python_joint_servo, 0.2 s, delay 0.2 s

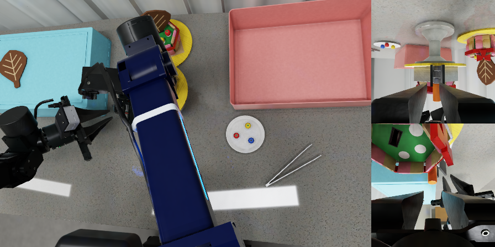R joints 21 137 119 -52 -37 -61, 455 51 195, -1 69 -72, -100 1 2, 29. L joints 1 122 50 32 56 37, 418 116 134, 44 -82 -37, 88 47 1, 17. Camera 322 -210 726, 13 21 -97, 3 -98 -21
right.servo_j([0.374, 2.400, 2.081, -0.911, -0.640, -1.072])
right.gripper.move(0.029)
left.servo_j([0.018, 2.127, 0.867, 0.556, 0.980, 0.647])
left.gripper.move(0.017)

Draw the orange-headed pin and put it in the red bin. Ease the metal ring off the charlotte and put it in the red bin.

right.servo_j([0.376, 2.412, 2.091, -0.902, -0.658, -1.095])
right.gripper.move(0.028)
left.servo_j([0.016, 2.130, 0.865, 0.557, 0.985, 0.645])
left.gripper.move(0.018)
